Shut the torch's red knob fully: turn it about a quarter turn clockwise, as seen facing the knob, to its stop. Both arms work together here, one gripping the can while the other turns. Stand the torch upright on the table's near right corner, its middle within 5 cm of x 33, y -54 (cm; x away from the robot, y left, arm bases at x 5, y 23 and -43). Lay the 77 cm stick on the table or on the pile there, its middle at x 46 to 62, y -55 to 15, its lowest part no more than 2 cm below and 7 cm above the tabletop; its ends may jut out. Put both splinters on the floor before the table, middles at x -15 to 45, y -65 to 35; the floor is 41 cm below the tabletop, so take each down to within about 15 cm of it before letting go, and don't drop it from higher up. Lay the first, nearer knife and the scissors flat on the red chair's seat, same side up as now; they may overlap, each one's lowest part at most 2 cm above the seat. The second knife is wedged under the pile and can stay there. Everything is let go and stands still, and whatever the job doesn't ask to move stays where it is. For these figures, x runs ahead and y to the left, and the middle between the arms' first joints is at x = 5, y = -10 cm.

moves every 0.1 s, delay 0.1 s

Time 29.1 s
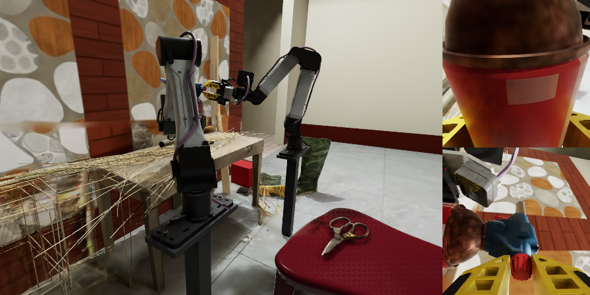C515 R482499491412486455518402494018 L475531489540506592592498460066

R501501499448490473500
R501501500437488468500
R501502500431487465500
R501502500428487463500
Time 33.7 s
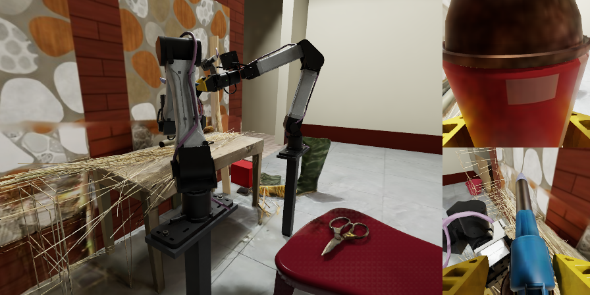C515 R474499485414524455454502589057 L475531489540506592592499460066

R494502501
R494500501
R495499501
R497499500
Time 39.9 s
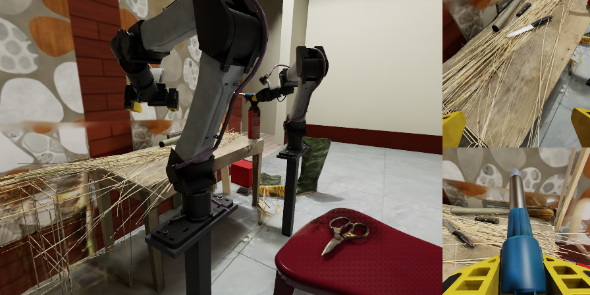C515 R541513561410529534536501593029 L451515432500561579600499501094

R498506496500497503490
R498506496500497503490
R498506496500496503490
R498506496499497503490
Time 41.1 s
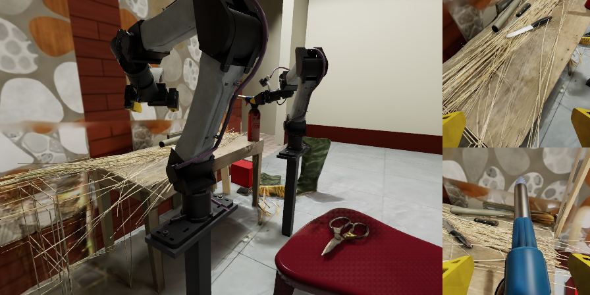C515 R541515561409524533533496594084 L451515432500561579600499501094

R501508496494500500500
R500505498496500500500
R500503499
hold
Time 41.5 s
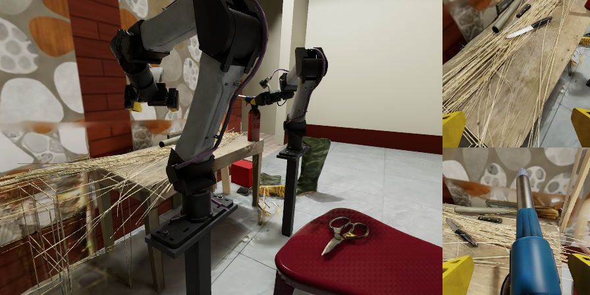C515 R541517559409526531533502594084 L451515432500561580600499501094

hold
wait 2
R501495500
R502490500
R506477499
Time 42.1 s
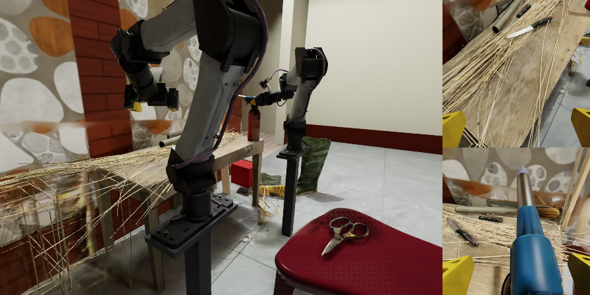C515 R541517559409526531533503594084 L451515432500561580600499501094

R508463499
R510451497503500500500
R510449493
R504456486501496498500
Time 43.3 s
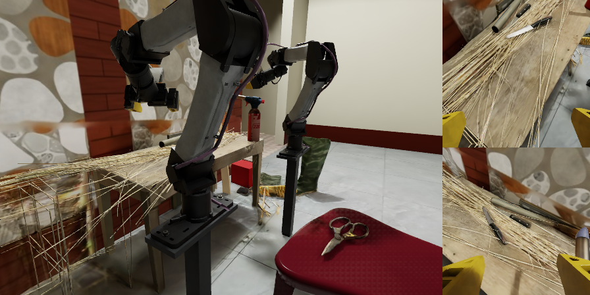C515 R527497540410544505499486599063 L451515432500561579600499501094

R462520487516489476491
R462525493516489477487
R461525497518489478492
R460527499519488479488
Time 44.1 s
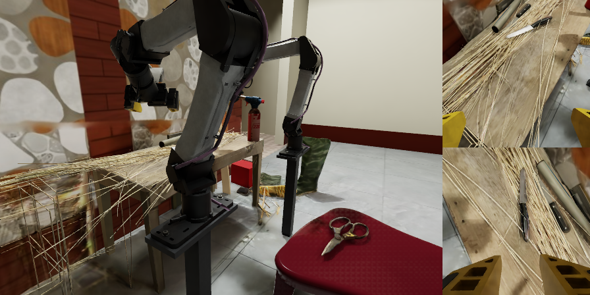C515 R500518525442581486449478583031 L451515432500561579600499501094

R461533497519483482492
R465536495519482482490
R467537494518481481493
R470538493517481481495
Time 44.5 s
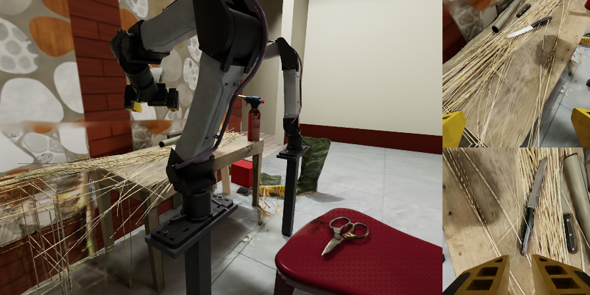C515 R487532521462592488429479567018 L451515432500561579600499501094

R472538492517481481500
R475538490516483482500
R478536490514484484500
R482532491511489488500
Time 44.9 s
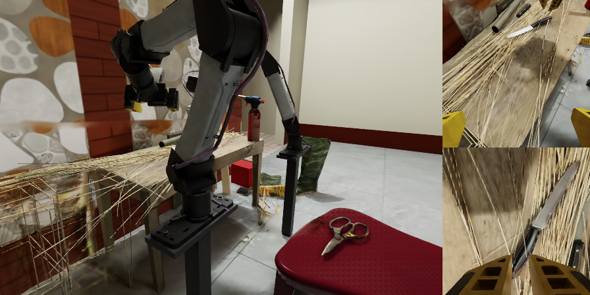C515 R475546516480598493414486549015 L451515432500561579600499501094

R485527493509493492500
R490518497507497495500
R492511498506498497500
R494504501505499499500
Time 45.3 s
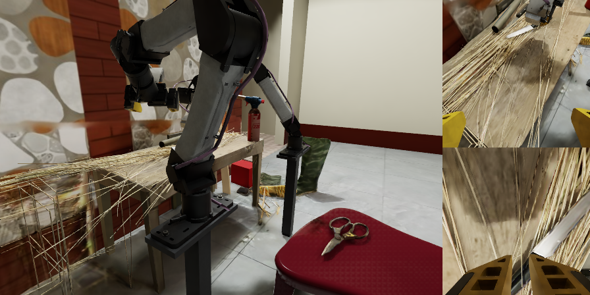C515 R471555513489599497409491542015 L451515432500561579600499501094

R495500502505500500500
R496498502504500500500
R496498502504500500500
R496498502504500500500
R496499502504500500500
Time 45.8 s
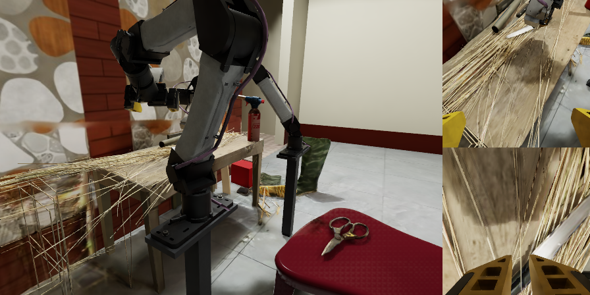C515 R471556513490599498409492541015 L451515432500561580600499501094

R497499501503500500500
hold
hold
hold
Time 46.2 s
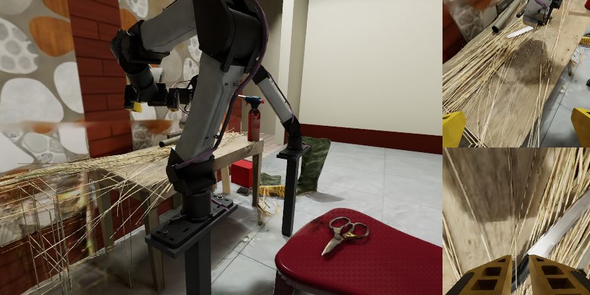C515 R469556513489599501409490540015 L451515432500561580600499501094

hold
hold
hold
R502508503500501497500
R503515506499501496500
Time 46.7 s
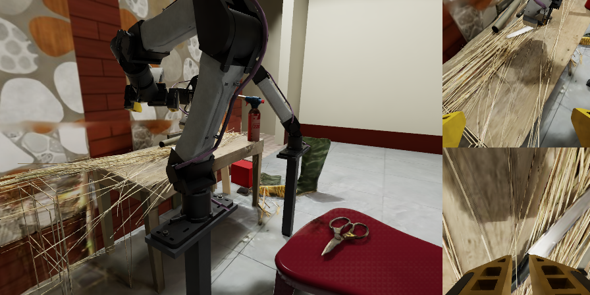C515 R470556513490599501409490541015 L451515432500561580600499501094

R503515507499501496500
R504516506499501495500
R503513506499501496500
R502512506499501496500
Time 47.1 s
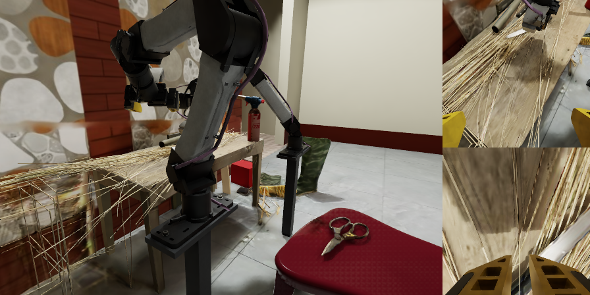C515 R470561513494600501409495541015 L451515432500561580600499501094

R503511507499501496500
R503509506500501497500
R503508506
R503508505500500498500
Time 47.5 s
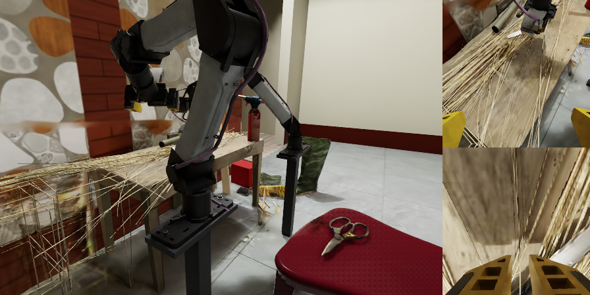C515 R470564514498600500409498541015 L451515432500561580600499501094

R503510505
R503509505
R502507505
R501504505
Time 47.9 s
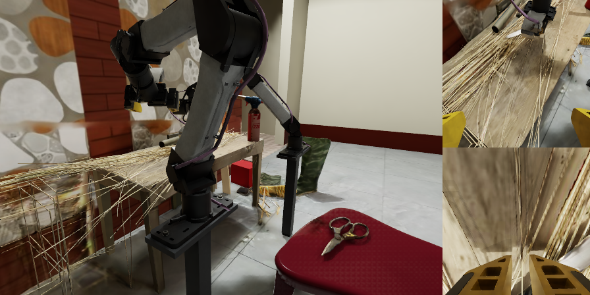C515 R470566514499600500409499541015 L451515432500561580600499501094

R501504505
R502504505
R502504505
R502504504
R503504503
R503503501
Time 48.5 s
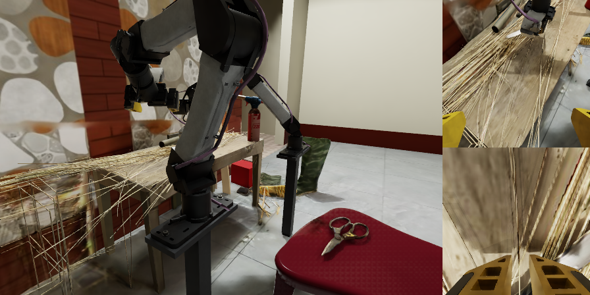C515 R470566515498600500409498542015 L451515432500561580600499501094

R502502500
hold
hold
hold
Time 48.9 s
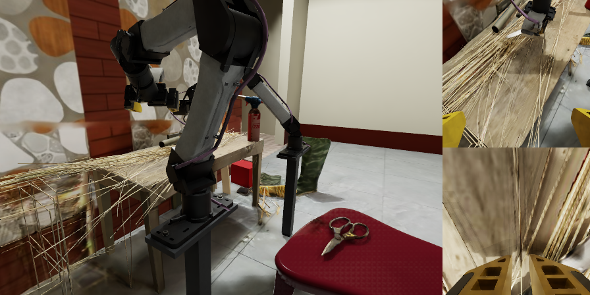C515 R471567515499600500409499541015 L451515432500561580600499501094

R500500500499500499495
R500500500499500499495
R500499500500501499495
R499497499500501500495
R499495499500500501495
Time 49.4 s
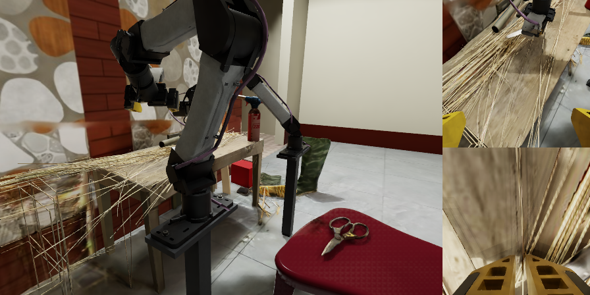C515 R471568515500600500409500541006 L451515432500561580600499501094

R499496499
R499497499
R499497499
R499497499
R499495499
R499493499
R499486499
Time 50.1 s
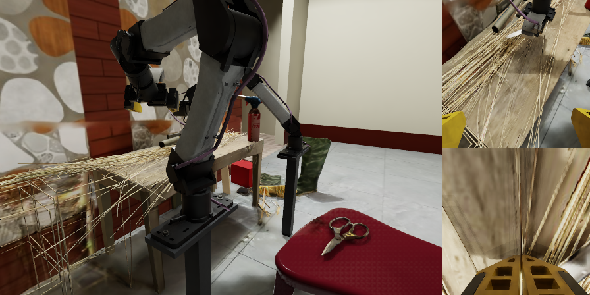C515 R471568515500600500409500541001 L451515432500561580600499501094

R499479499
R499469499
R500462499
R501464499
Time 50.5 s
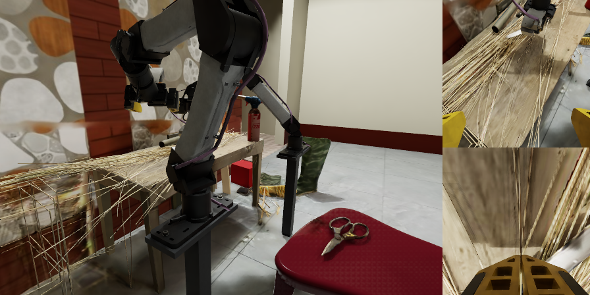C515 R470564515501600500409501541001 L451515432500561580600499501094

R502467499
R503475499
R503482499
R502486499
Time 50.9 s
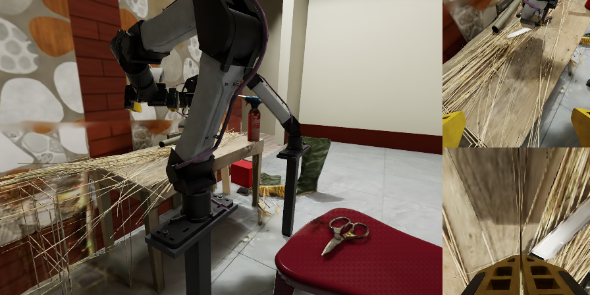C515 R471558515501600500409501541001 L451515432500561580600499501094

R500487499
R499487499
R499487499
R498488500
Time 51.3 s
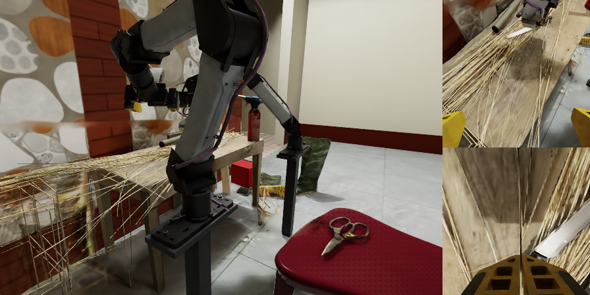C515 R471557515502600500409502541001 L451515432500561580600499501094

R499492500
R499497500
R500501499
hold
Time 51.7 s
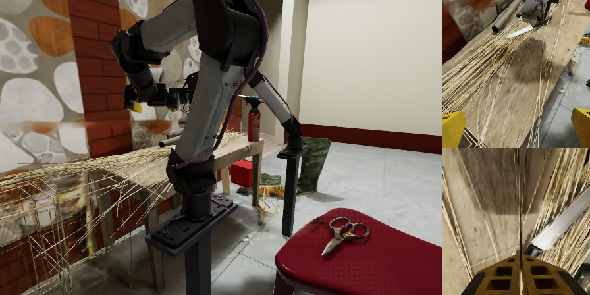C515 R471554515499600500409499541001 L451515432500561580600499501094

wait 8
R503500497
R507499494
R519494484
R528488474
R538482461500501501500
R542479454
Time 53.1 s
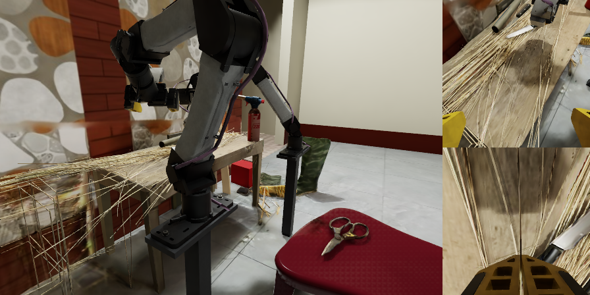C515 R479553511502600500409502541001 L451515432500561580600499501094

R548484451500502502500
R550490451500503502500
R551499451500504501500
R550506450499505501500
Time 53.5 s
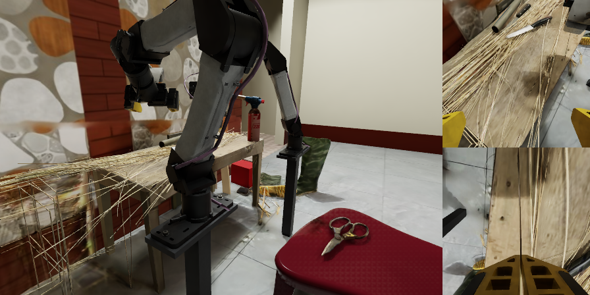C515 R496547495501600500408501539001 L451515432500561580600499501094

R548517452499506501500
R546526454499506502500
R540539458499506502500
R534549461499507503500
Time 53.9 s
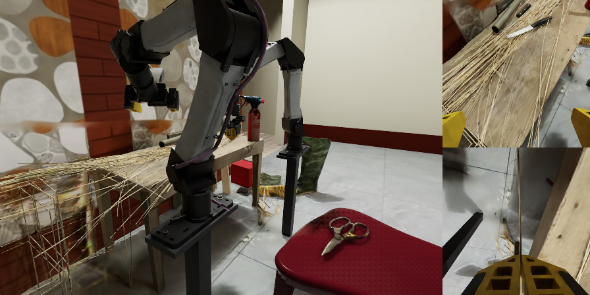C515 R514552479503600501407502538001 L451515432500561580600499501094

R524559467499507503500
R517565471498507504500
R508571476497507505500
R504577480497506505500
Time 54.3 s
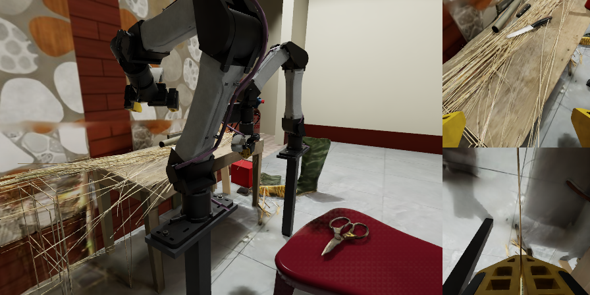C515 R527569470504600502408503539001 L451515432500561580600499501094

R499579483497505505500
R494579484496504506500
R490580486496503507500
R490580489495503507500
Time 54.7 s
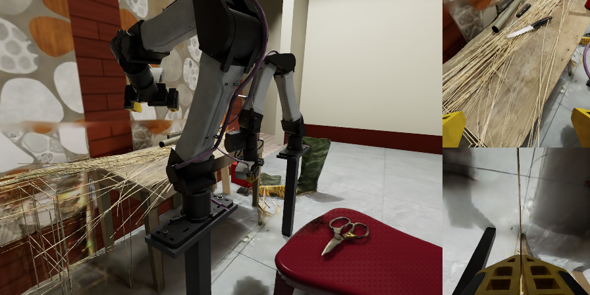C515 R531594468506600504410504542001 L451515432500561580600499501094

R489580490495502507500
R489580491496502507500
R487578490495501507500
R486576489495501507500
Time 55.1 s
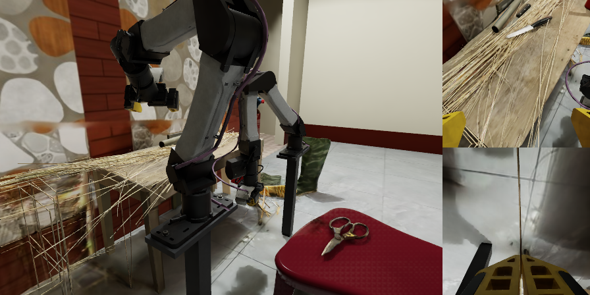C515 R531620468506600504410504544001 L451515432500561580600499501094

R489568491496501506500
R493562494497501505500
R498551496498501503500
R501544499
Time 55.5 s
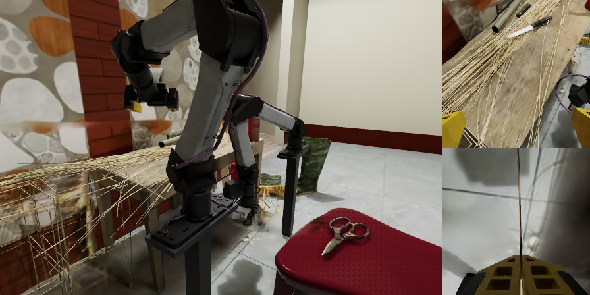C515 R527641465501600501410501544001 L451515432500561580600499501094

R505532501
R508524502
R510515504
R511511505
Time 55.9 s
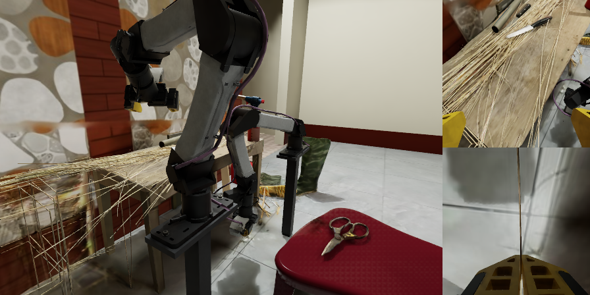C515 R525650464499600499410499545001 L451515432500561580600499501094

R512508505501500498524
R512508505501500498524
R513508506501500498515
R513508506
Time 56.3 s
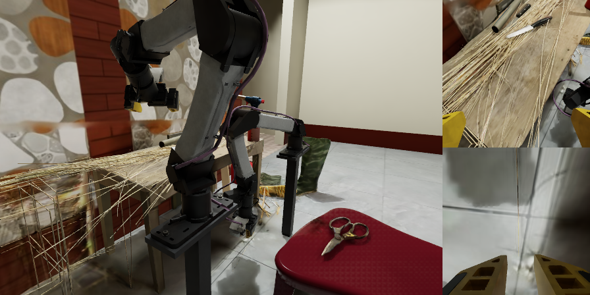C515 R525650464499600499410499545024 L451515432500561580600499501094

R512506505
R507503502
hold
hold
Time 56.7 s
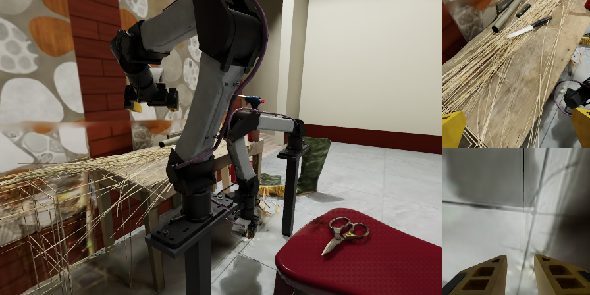C515 R528652465500600500410500544024 L451515432500561580600499501094

hold
R502500501
R502500502
R501500501
hold
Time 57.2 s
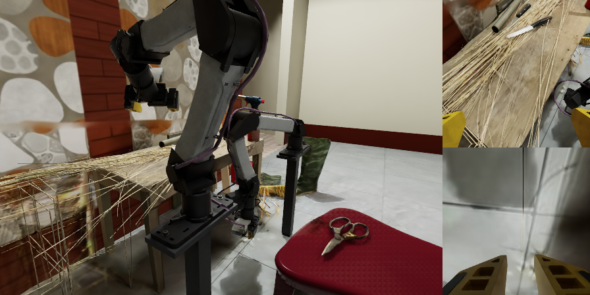C515 R528652465499600500410500545024 L451515432500561580600499501094

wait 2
R500492501
R500483501
R500460501500499501500
R492439496499498503500
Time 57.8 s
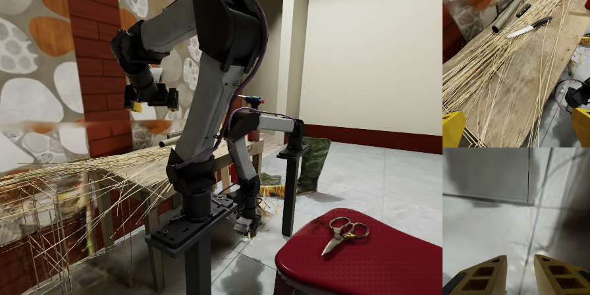C515 R531651467502600501410501545024 L451515432500561580600499501094

R484422491498497505500
R481417489498497506500
R487418493499496505500
R496419498501495502500
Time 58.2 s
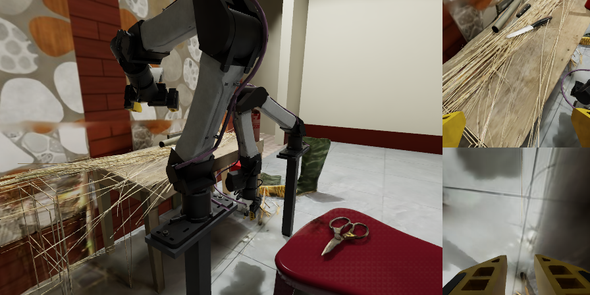C515 R528627465498600499410499544024 L451515432500561580600499501094

R502420501503495501495
R504420503504495500495
R503419505504495500495
R505420509505495499500
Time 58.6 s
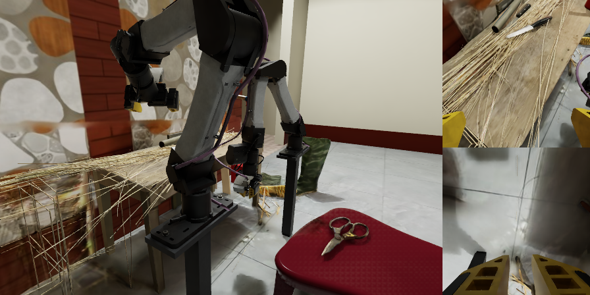C515 R526601463494600496409496541019 L451515432500561580600499501094

R504421515506495498500
R501420517506495498500
R492419522506496498500
R488419527506496499500
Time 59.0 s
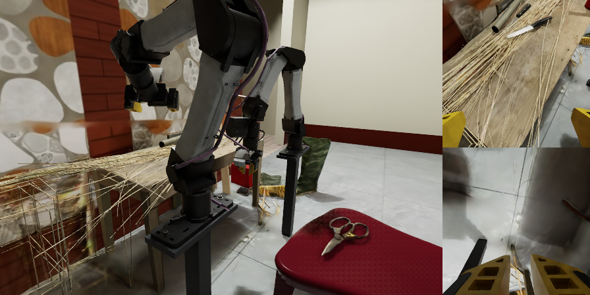C515 R525577463492600495407494537018 L451515432500561580600499501094

R482425536506496499500
R479430541506494499500
R471441548506494499495
R464449551505492499495
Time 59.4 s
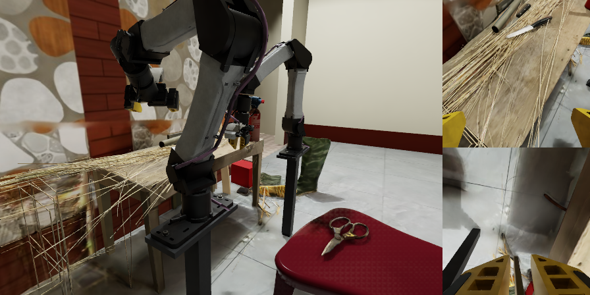C515 R517557470491599497408493538018 L451515432500561579600499501094

R458466555505492500500
R454481557505491499500
R454498556504490499500
R451506553503490501500
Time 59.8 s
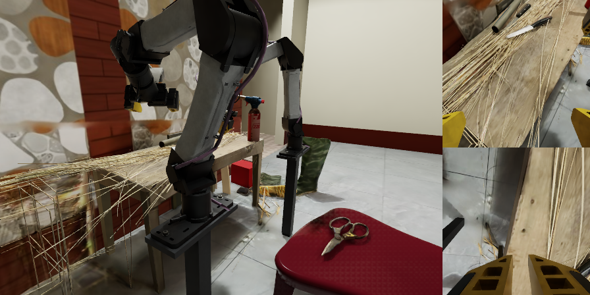C515 R500545489490600500407491537013 L451515432500561579600499501094

R455512547502490502500
R456516541502491504500
R461515532501492505500
R465513526501494505500
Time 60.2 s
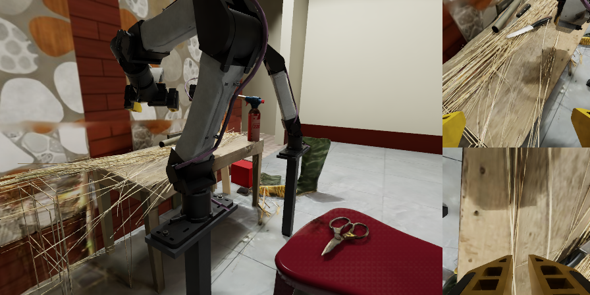C515 R488553504493600501406493532013 L451515432500561579600499501094

R472506518500495505500
R478500513500496505500
R485495508500497505500
R489493505500498505500
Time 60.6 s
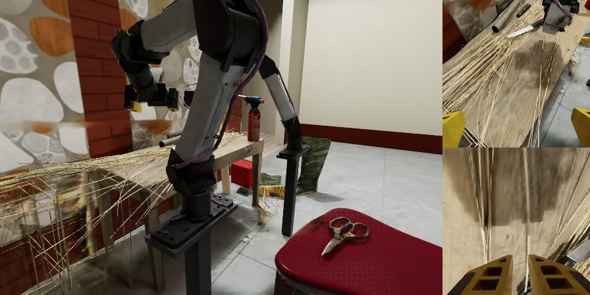C515 R482558509493600501405493529013 L451515432500561579600499501094

R491492504500499504500
R491492504500499504500
R492492504500499503500
R492492504500499503500
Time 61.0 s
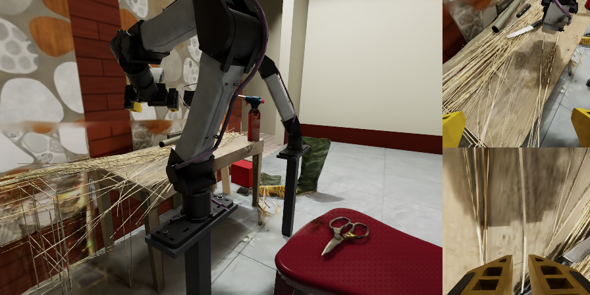C515 R481558510491600501404491528013 L451515432500561579600499501094

R494494503
R497497502
hold
hold
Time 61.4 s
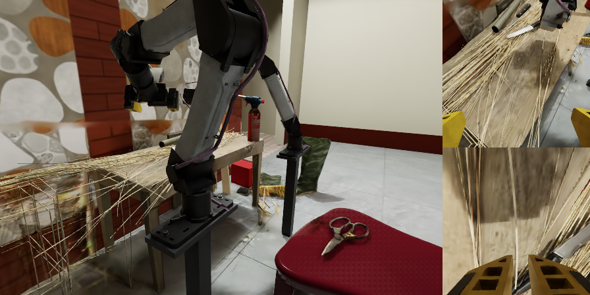C515 R479556511489599501404489528013 L451515432500561579600499501094

hold
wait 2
R500509500500500497500
R500517500500500495500
R500517500500499495500
